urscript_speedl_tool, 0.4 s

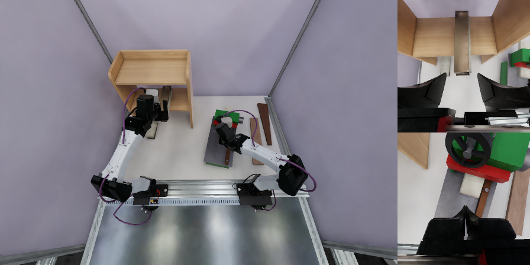R 139 823 466, -3 66 75, 100 -3 7, 0. L -224 654 529, 4 50 86, 100 0 -5, 79. Camera 964, -1 85 52, 100 1 0

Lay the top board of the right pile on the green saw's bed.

speedl(in_tool([-0.131, 0.018, -0.202, 0.30, -0.46, -0.33]), a=5) # right
rq_move(255) # right
speedl(in_tool([0.001, -0.003, 0.120, 0.03, 0.05, 0.01]), a=5) # left
rq_move(20) # left
